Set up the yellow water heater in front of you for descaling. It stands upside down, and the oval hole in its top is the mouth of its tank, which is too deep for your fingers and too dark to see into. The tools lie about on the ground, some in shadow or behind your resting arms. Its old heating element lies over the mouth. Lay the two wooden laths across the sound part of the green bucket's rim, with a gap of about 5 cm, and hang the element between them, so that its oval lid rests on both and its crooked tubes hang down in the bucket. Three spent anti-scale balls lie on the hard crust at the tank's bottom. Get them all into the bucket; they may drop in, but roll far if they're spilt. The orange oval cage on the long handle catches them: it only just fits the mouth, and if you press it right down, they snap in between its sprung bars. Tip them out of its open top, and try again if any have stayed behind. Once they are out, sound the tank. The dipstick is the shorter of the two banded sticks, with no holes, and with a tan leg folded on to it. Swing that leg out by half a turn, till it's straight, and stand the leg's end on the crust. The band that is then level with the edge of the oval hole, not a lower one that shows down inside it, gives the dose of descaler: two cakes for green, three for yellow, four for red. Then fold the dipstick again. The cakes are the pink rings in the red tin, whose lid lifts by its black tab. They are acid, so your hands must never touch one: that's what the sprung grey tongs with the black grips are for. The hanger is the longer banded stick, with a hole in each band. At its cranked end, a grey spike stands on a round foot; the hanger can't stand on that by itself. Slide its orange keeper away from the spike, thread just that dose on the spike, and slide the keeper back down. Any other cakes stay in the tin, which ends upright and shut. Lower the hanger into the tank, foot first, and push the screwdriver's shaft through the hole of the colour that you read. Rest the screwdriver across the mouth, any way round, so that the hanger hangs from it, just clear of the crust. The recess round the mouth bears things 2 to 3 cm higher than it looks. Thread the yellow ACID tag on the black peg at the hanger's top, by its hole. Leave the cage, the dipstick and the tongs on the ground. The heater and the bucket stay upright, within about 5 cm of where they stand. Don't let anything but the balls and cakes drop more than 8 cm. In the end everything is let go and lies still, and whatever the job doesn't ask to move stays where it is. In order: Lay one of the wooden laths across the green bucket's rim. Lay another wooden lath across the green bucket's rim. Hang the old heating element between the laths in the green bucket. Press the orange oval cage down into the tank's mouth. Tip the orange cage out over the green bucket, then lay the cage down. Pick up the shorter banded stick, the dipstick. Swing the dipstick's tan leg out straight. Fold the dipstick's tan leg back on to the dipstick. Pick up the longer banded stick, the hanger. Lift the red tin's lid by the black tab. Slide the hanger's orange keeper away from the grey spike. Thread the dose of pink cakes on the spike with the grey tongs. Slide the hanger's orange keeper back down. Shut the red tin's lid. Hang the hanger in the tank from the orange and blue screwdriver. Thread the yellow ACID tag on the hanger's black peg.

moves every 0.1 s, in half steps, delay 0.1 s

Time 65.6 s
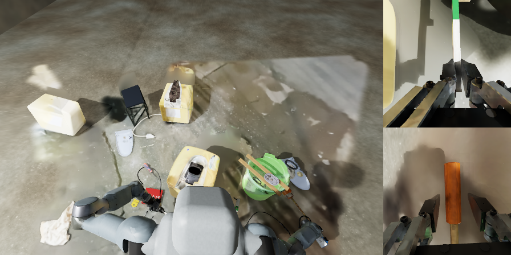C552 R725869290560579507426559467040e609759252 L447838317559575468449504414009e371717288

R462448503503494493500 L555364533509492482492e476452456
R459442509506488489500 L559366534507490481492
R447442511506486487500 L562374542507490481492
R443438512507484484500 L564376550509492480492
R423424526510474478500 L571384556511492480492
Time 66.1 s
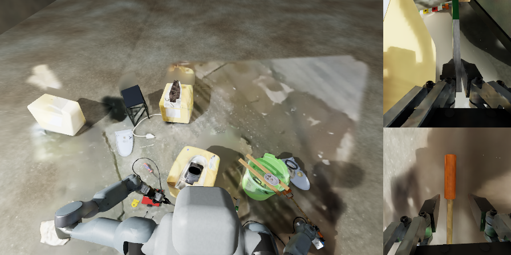C552 R713857291565575514433565464040e596762232 L461806325572565478459516410009e366705280

R406412529511470472500 L576390562510490478492
R393412535513466471500 L584402570510490476492
R390412542514464473500 L587412578510490476492
R388416544512466474500 L594424585510490474492
R386422547510466474500 L593434591510490474492e526562546
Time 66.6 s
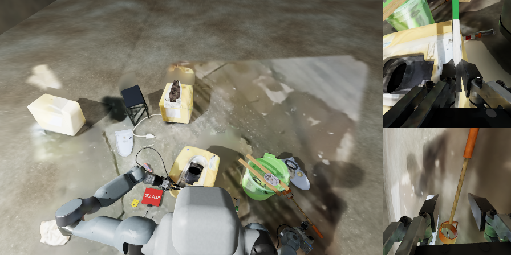C552 R689836299573555540462582458040e577758208 L482781342586550490472530409009e368708284

R385426551510464476500e474448434 L594448597508488474492e538574552
R385428549510464476500e493440438 L595456601507488472492
R384432547510464476500 L593470601507488472492
R382434547510466476500 L592476606507488472492
R382434545510466476500e516450463 L592480608507488472492
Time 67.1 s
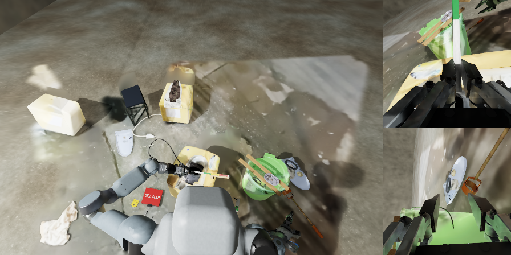C552 R660816312567532567497591459040e570747194 L508770366596529501489540409009e379725299

R382432545510466476500e535448467 L593484611507488472492
R380436546510466476500 L588488608506488475492
R380436546512466476500 L584490609506486475492e606574548
R384432545512468476500e533472490 L567492590505488481492e593560532
R388432542512468476500e544472494 L547496569501490484492
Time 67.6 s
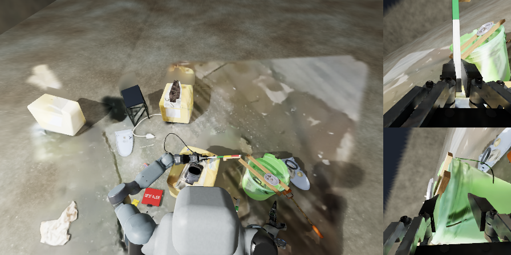C552 R628796325547508588533591475040e574737188 L534767392599504511508546412009e401743313

R382430547512466474500 L518498542503494491492
R386432545512468474500 L501498518
R387428549514468475500 L495492509
R389426550514468475500 L497492507
R390426556514468473500 L497492507e507510493
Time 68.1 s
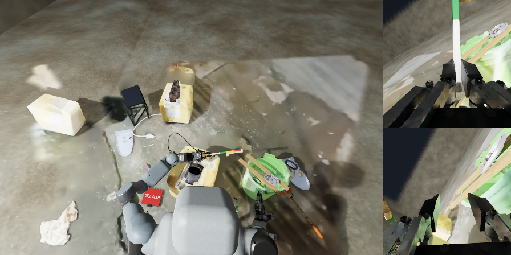C552 R601780336521491597557582495040e581735189 L537768396599501514512546412009e409747316

R392424558514468473500e511524518 L497492507e507512493
R395426563514468475500e511532527 L499496504
R405426570514470475500
R406428578514468475500
R407432582512466476500
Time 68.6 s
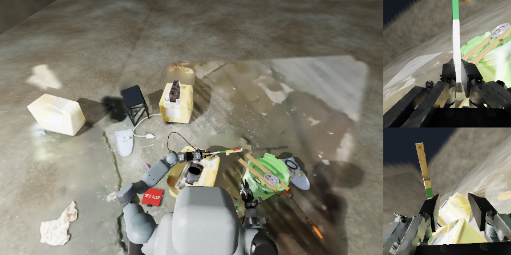C552 R574763352488480597573565523040e588741196 L536767397599500514512547412009e409748315

R428446576509474482500
R449456568508482488500 Le508514490
R464472559503490495500 Le508514490
R478480557
R488490533e490526526
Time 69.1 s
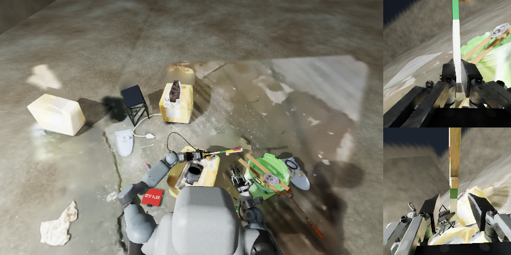C552 R559752369469477592575554538040e598750211 L536767397599500514512547412009e410750314

R496496511e491512508
hold
hold
hold
hold
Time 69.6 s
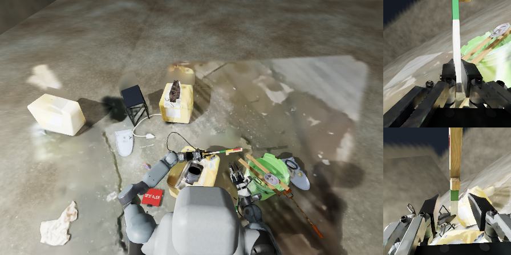C552 R558751372469477592574555539040e597753215 L536766397599500514513547412009e410750314

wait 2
R497494527500500502500
R495488552501500506500
R491484554
R492490544
R490492534
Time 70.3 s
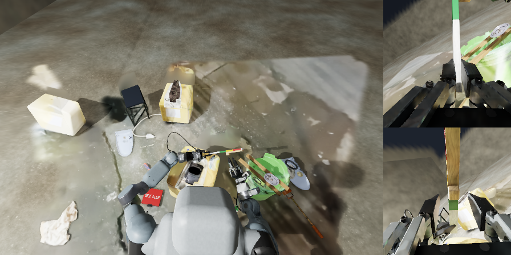C552 R557749381469476592573556539040e596758222 L536767397599500514513547412009e411750314

R489494532
R491496518500500502460
R495500507500500502460
R498504500498500500471
R498502500498500500483
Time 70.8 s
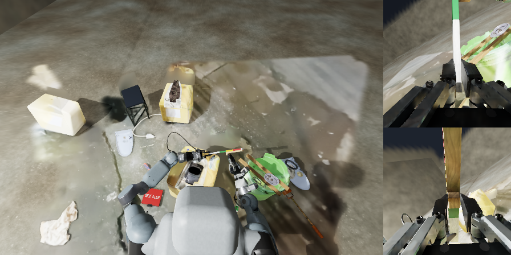C552 R556748386469475592573556539018e596761227 L536767397599500514513547412009e410750314

R498502500498500500483
R498502498500500500483
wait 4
R510514508502508487490 L494498501501498504492
R519526517506516477490 L488498502502498510492
R530538523506522466490 L480496502502496514492
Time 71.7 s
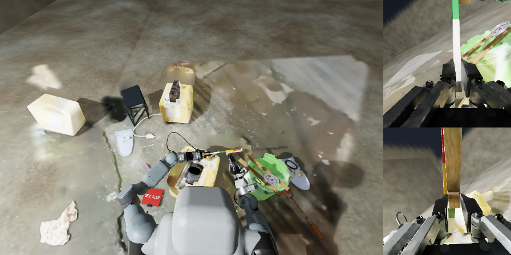C552 R557749387472476593578551537018e595762228 L535767397599502515512547412009e409749313

R541544527507528458490 L478494504503496516492
R552544529510534452490 L474490505503496520492
R561546532511538447490 L472488505504494524492
R568542527508542444490 L472484503506494523492
R573538524508546440490 L474482503506494523492
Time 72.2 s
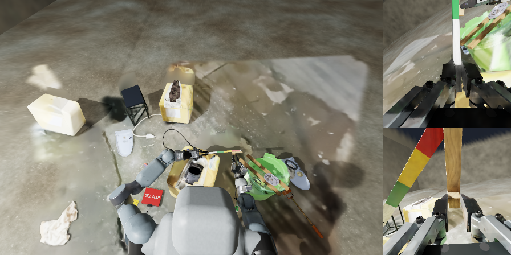C552 R569760393490477597599507512018e590766231 L529767398596520520507550414009e401743312

R578530515507550438490 L474480503507494525492
R581524508507552436490 L476478500507494527492
R577516499505554436490 L480476500507494527492
R574512491503554437490 L482476499505494528492
R564504483501554439490 L486474499505494528492
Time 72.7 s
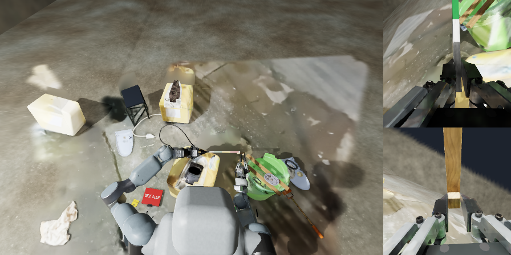C552 R587765394518467593580449467018e580771236 L522765399587542527500554416009e394735313

R557498478500554441490e498506521 L487474498507494525492e496478513
R544494474498550445490e509502519 L491474497506494523492e500482514
R534492474497546448490 L493476497506494521492
R526490473496542454490 L494478499505496519492
R518494476495540460490 L496480501503496520492
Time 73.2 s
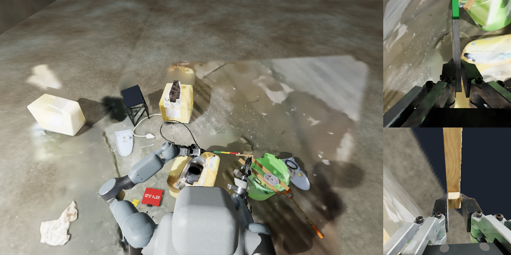C552 R597763388536453581522421443018e577773240 L519761398574559533493556417009e394730317

R513496479494532467490e511500514 L496484503503496516492
R511494484495526472490e519498513 L498486502504498511492
R507498493497514484490 L496492503503498508492
R508504501 L496494503
R508502501500502500525 L495498505
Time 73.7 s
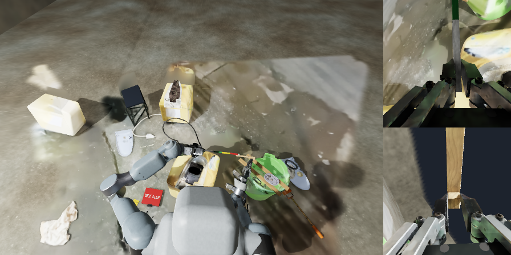C552 R598761383540446574491417444018e577773242 L519758397566566536488556418009e395726321

R508500501500502500525 L495498505
R508500501500502500520 L497498505
R506498501500502500506 L497498505
R504498499
hold
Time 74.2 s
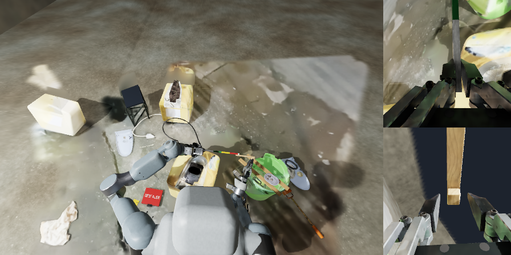C552 R599761383541446574490417445040e576773241 L519758398566566536488557418009e395725321

hold
R489514482
R479528461
R476536456
R475536464
R468520477486486513540e528478450
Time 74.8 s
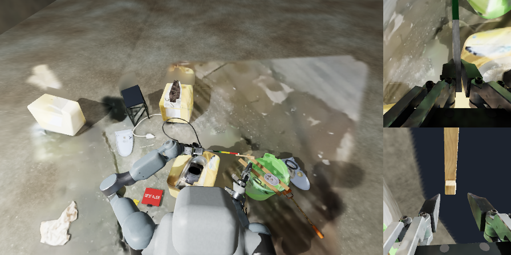C552 R596766376541446573490418444040e577771235 L519758398566566536488557418009e395725321

R459508485472474523540e556460425
R448488481470468528540
R444486482469468530531
R444486482467466530519 L494472503512510512492
R444482482467466530509 L491442508527520524492
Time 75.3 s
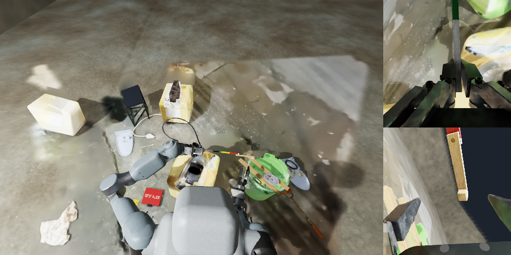C552 R586769374531477592521407470095e587762221 L518758398565567536486557419009e395724322

R446482481467466530500e554436450 L494416509535526528492
R448480483467468530500e550440463 L495418505538528532492
R452480482467470530500 L493422505538528532492
R451480484469468530500 L494422503536528532492
R451480484469468530500 L494422499536526532492
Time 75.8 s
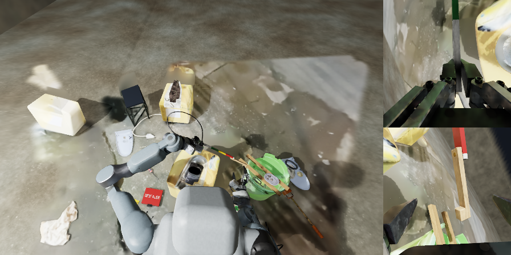C552 R572769370503515599552415511100e602747212 L515740401555571544452570447009e395709328

R453482486468468528500 L495418497536528532492
R453482486468468528500 L494418491537530534492
R457484487468468528500 L494414491537530534492
R459484489468468528500 L493414481532532533492
R462484491468470528500 L492414477532532533492
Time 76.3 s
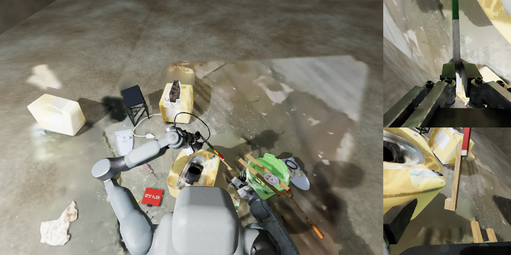C552 R558767365466541584563444553100e615738217 L511720400545571554422561485009e396693331

R464490492468470526500 L489422472532532533492
R464490494468470526500 L487434464532534533492e482436481
R467492496466470526500 L484452456530534533492e474442470
R462494494466470528500 L481466453530534533492
R471498497472476523500 L483488448531534535492
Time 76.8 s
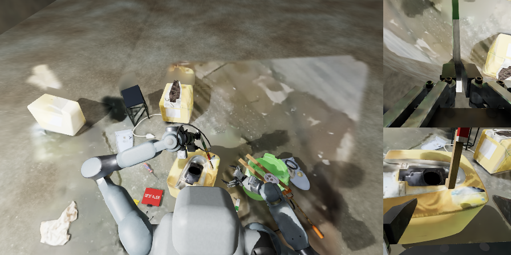C552 R545764361432549554553483583100e626736234 L507703391541568561409533525009e392680328

R477502498477480518500 L482504446531534535492
R488502500488490510500e517486538 L487514449525528528492e472480468
R499504504e513482514 L490516457520522523492e476478470
R500504498 L495512474511512514492
R500504498 L500506488501504504492
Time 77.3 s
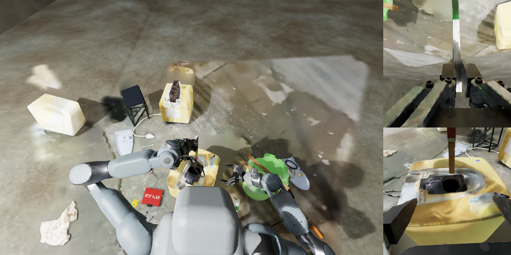C552 R541764360421547540545500590100e631734245 L503704381540563567414500551009e386676321

hold
hold
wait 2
L502538500
L500574502
L501614494
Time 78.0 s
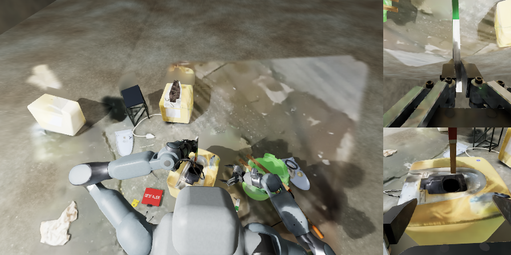C552 R541764360421547539544500590100e631733245 L503708381540562567414500551009e386678321

L501624492
L500638490
L500646490
L500628486
L500604486
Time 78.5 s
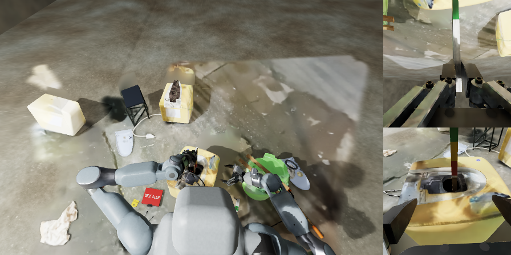C552 R541764360421547539544500590100e631733245 L503737382540562567414500551009e384691320

L501568492
L501550492
L501538496
L501540496e502528498
L501526496e502522498
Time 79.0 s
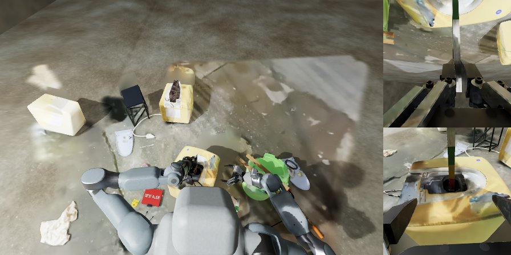C552 R541764360421547539544500590100e631733245 L503752381540563567414500551009e384698320

L501512496
L502504498
L502504498
L502504498
L502504498
L502504498
L502504498
L502504498
L502504498
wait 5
L500508498
L500512498
L498512498
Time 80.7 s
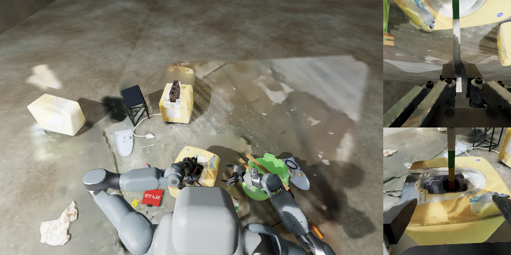C552 R541764360421547539544500590100e631733245 L503754381540563567414500551009e384700320

L497510496
L495510497
L495510497
L497510496
L497510496
L495510497
L495510497
L495510497
L495510497
L497510496
L497510496
L495510497
L495470497
L495428497
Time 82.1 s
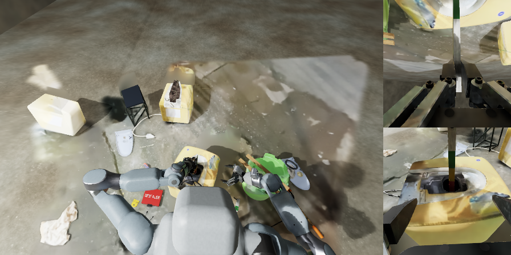C552 R541764360421547539544500590100e631733245 L503754381540564566414501551009e384699320

L501378504
L502350512510500498492
Re509486505 L502342514510500498492
Re509484505 L502344510508500499492
R520510498512512486460 L502350520505494493492
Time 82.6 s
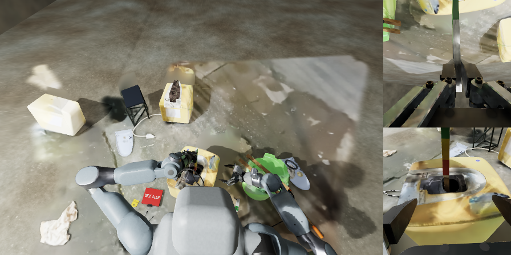C552 R541764360421547540545499590100e631732243 L503728379540566563414502551009e385688321

R540516499526524475460 L504360524500488488492
R541512491534528472460 L508404535490476475492
R541514491536530471473 L512440545481466463492
R537512489536530471485 L510482547473464462492
R537510489536530473494 L513500549473464462492
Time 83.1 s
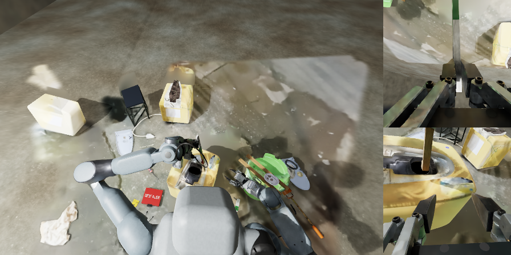C552 R554769362447549569560464571049e625731225 L506706385541566562409526533009e388679324

R533510490538528473500 L512528545471464462492
R530514489536530473500 L516544542471466462492e508522511
R527516489534530476500 L515560538471466464492e506530509
R525516492534528476500 L512572534469466465492
R530520495534530474500 L514584524467468463492
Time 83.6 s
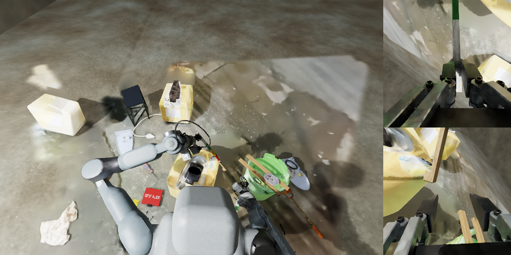C552 R567770362484528595559426532046e610734207 L511717395546568558421560492009e391686328

R532520498534532474500 L514588522465468464492
R531518503534532474500 L513590514463470466492
R534516506534532472500 L512588512463470466492
R535514512534532472500 L511582506463472464492
R537510516536534471500 L511580502463474464492e498582478
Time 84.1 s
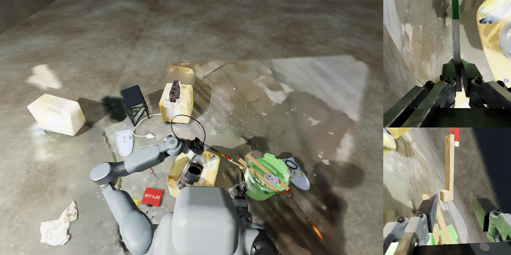C552 R578772362520491598535407484046e590751208 L516743398556569547455572447009e392704327

R538504520535534469500 L507570503461476464492e499580474
R539502526535532469500 L507564503459476463492
R540494531536530471500 L503546508466480469492
R543492537536530471500 L501534506471486477492
R540482542525520479500e496540594 L499512508485492486492
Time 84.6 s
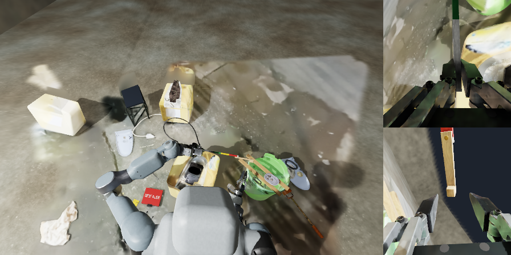C552 R587770367538456581503413451046e575767222 L518758397567565536485559421009e392719322

R535478549510510490500e524520569 L497498509
R517480527505502495500 L499490506
R504490509 L501490504
L501490504
L501490504
